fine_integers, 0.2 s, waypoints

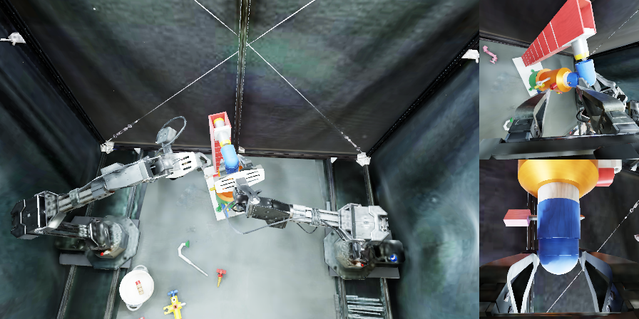R 212 16 376, 83 30 -46, -33 94 1, 45. L 190 110 376, 48 -57 -67, -1 -76 64, 53. Camera -207 7 1226, 44 -2 -90, 4 -100 4
21159,1648,37582,-3438,20301,2169,4485,18972,11030,37598,23746,2059,6091,5318

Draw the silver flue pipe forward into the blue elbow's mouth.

21165,1658,37589,-3443,20287,2161,4196,22168,9604,38846,23506,3054,4888,5194
